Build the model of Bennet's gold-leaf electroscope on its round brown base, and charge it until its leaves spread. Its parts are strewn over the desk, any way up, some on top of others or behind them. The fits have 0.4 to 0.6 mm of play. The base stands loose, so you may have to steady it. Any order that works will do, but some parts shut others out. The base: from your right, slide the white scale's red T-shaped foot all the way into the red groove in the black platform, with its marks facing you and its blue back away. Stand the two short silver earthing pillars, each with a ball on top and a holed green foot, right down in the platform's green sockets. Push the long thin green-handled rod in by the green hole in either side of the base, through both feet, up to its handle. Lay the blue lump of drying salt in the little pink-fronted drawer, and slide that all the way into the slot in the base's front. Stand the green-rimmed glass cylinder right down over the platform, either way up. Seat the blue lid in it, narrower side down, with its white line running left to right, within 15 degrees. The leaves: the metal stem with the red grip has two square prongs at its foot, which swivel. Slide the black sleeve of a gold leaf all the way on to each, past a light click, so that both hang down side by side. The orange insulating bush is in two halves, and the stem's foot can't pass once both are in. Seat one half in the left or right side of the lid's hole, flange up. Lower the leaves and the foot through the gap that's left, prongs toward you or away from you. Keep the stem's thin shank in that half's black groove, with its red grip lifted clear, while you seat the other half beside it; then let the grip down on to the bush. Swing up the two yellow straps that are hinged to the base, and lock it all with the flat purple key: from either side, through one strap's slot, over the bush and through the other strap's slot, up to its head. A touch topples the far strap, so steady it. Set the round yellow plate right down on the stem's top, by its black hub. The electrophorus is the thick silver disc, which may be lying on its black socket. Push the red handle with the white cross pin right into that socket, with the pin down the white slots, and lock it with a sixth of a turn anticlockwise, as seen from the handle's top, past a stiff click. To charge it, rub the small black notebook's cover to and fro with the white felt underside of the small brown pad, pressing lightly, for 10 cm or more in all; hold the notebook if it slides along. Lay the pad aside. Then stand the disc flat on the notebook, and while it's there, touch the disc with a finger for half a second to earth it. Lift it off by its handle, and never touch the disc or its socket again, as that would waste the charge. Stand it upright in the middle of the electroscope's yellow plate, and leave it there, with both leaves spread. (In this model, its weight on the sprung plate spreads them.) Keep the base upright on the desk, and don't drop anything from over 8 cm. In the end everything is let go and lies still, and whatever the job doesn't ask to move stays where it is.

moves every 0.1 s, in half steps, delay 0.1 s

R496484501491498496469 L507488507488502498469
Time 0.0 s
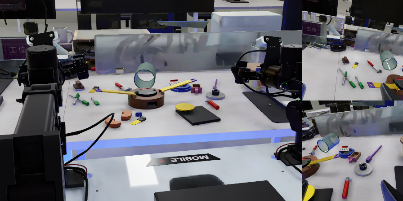C520 R567573514458507591590516540088 L441565488494497600598482505088

R491466502480498490469 L514474513476506497469
R482444507471496484482 L520456524464508497482
R477440512465496481500 L522456531455508499500
R469440524458496475500 L530460543444510503500
R461440531453494472500 L537462550440510506500
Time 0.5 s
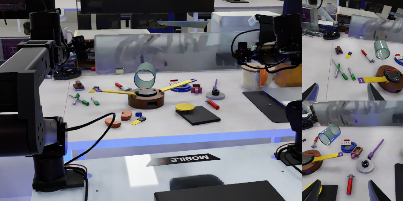C520 R563562516458529586591513540058 L447557494502523597598481503058

R451452539451494468500 L545476558436512512500
R445466540452494466500 L549488561436512516500
R445486538456494465500 L552502555441512519500
R448496536462494468500 L552508547447514522500
R458504528469496473500 L544512533457512520500
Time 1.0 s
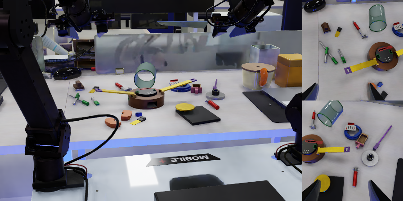C520 R550552527466567566591505542058 L460551509508567574600491497058

R463506521474496476500 L538514526464510517500
R482504509485498485500 L516510509479504512500
R496504499493500493500 L502504498493500507500
R505500495 L493496494
R500496498 L494492499
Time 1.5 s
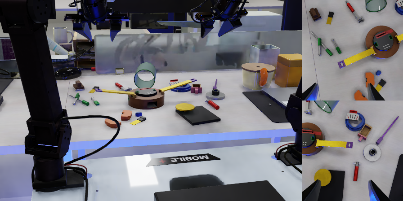C520 R544553531474580554590499544058 L466554513506581559600499492058

R500496498 L494492499
R500496498 L496492499
L496496497
hold
hold
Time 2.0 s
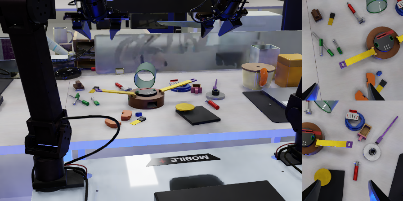C520 R544553531475580554590499543058 L466553513505580559600499493058

hold
hold
R488512520502502502500
R478526540504504503500
R459550573509506504500
R448568594511506504500
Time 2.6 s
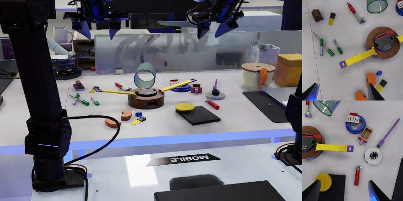C520 R541556535475579556591499542058 L465553513505580559600500493058

R447580601513508507500
R451582602515508507500
R456586597517508508500
R461592594517510508500
R468598585516510509500
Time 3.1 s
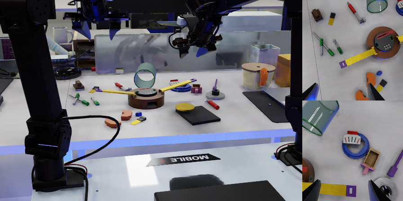C520 R530577557476574563593498537058 L465553513505580559600500493058

R475602583516510509500
R483584564515508507500
R488564549513506507500
R494528527509504506500
R499506514505502503500
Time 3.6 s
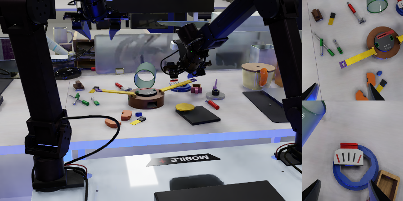C520 R525598571477567570595499531058 L465553513505580559600500493058

R501496506
R502498502
hold
hold
hold
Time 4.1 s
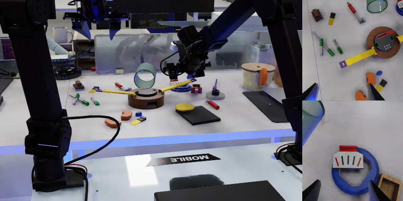C520 R525599572477566572595499531058 L465553513505580559600500493058

hold
hold
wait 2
R498506508
R497514516
R493522523
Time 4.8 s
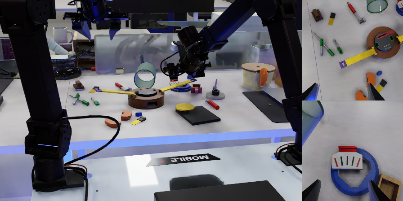C520 R525599573477566572595500530058 L465553513505580559600500493058

R491522525
R491518523
R493510515
R492508511
R490508510
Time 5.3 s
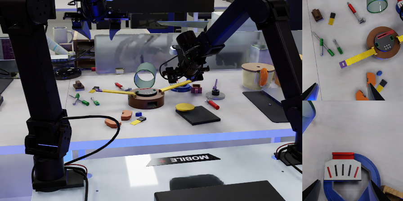C520 R525603577478566572596499529058 L465553513505580559600500493058

R491510513
R492510511
R494508511
R492510511
R493506507
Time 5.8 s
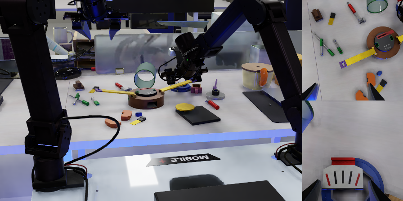C520 R524606580478566572596499530058 L465553513505580559600500493058

R495504503
R496500501
R494500501
R496500501
R496500501
R496500501
hold
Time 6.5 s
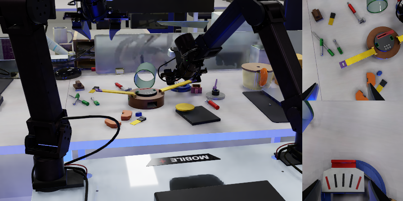C520 R523606580477566572595500530058 L465553513505580559600500493058

R498502500498500500460
R500502500498500500460
R500502498498500500460
R500502498500500500460
R500502498500502500460
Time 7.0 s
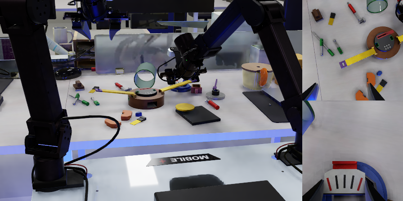C520 R523606581477566572595500530048 L465553513505580559600500493058

hold
hold
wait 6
R502492500
R502484500
R501456496501494494490
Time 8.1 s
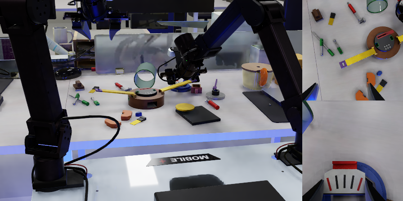C520 R523606581478566572596499529048 L465553513505580559600500493058

R497428495502488488490
R486400489513466468490
R480392480519448447490
R476418467523432429490
R479442465526424422490
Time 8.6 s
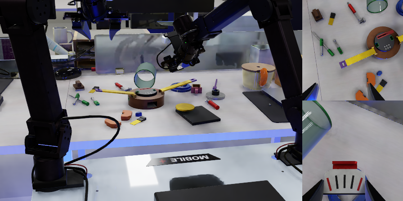C520 R521590578478566572584476548048 L465553513505580559600500493058

R480470465527420418490
R480480465529420418490
R479486465529418416490
R479486465529418416490
R479484463532412413490
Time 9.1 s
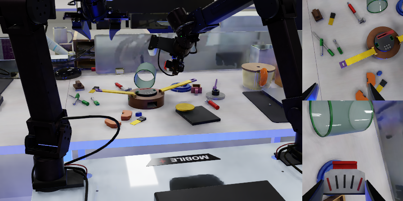C520 R516585569476567570513431571048 L465553513505580559600500493058

R480484459533406407490
R479484461533408409490
R481486463532414413490
R484492466531418417490
R486496467531418419490
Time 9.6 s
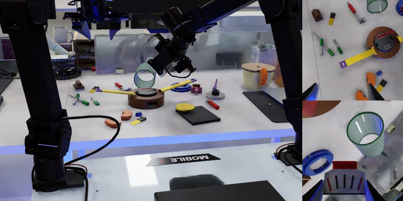C520 R513585560475568568426440532048 L465553513505580559600500493058

R484522466530420420490
R484544470530420424490
R477550473525434438490
R470546478522450453490
R467524483513472476490
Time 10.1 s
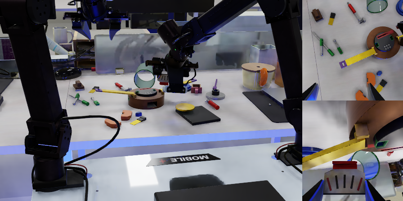C520 R510594552475570567404490474048 L465553513505580559600500493058

R471508490506486491490
R482498496502494498490
R488498500
R492498500
R494498499
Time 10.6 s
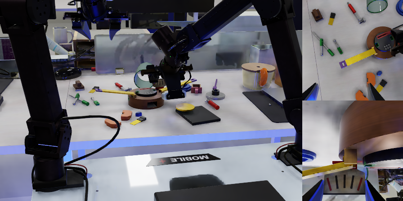C520 R507596550474569567406498466048 L465553513505580559600500493058

R494498499
R494498499
R494498499
R494498499
hold
hold
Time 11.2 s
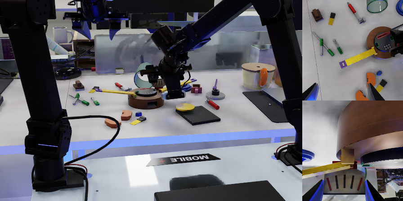C520 R506596550474569567406498465048 L465553513505580559600500493058

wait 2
R496500499504502499490
R491500496506502499490
R493500496
hold
R505500503
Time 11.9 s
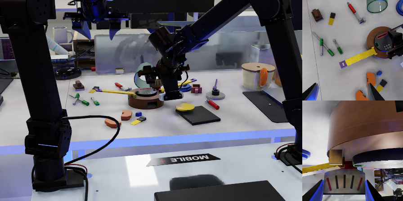C520 R504596549473568568407499464048 L465553513505580559600500493058

R504500503
R502500502
R500502502
R496502499
R493500496
R489500494
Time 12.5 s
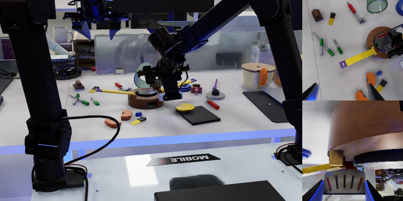C520 R504596549474567569406500465048 L465553513505580559600500493058

R487500493
R491500496
R494500499
hold
hold
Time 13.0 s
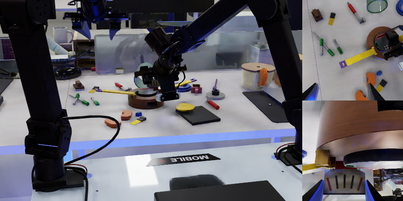C520 R502596549474567569406500465048 L465553513505580559600500493058

hold
hold
R493500496
R487500495
R483500494
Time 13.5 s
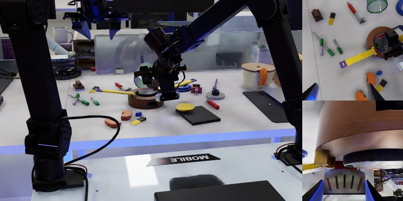C520 R502596549475567570406501466048 L465553513505580559600500493058

R481500492
R483500492
R487500493
R489500494
R489500494
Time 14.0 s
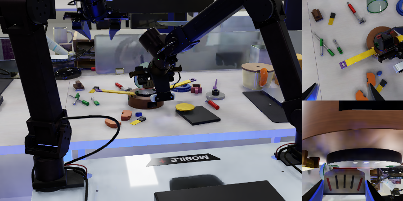C520 R498596547474567569406499465048 L465553513505580559600500493058

R489500494
R493500496
R493500496
R493500496
R491500496
